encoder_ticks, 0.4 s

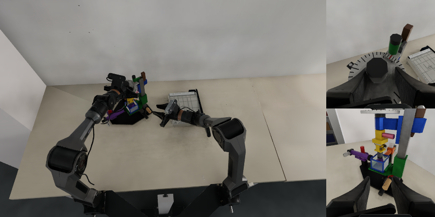R joints 21 114 -56 -53 -51 29, 402 5 124, 46 85 -26, 88 -48 -1, 36. L joints -19 95 -73 -10 18 11, 470 142 236, 76 -29 -58, -35 -94 0, 44. Camera -130 5 992, 53 -3 -85, -6 -100 0
2292,3348,1413,1441,1464,2374,36,1827,3131,1214,1939,2249,2173,44

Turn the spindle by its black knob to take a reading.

2292,3348,1413,1441,1464,2374,36,1913,3137,1191,1498,2336,2704,45
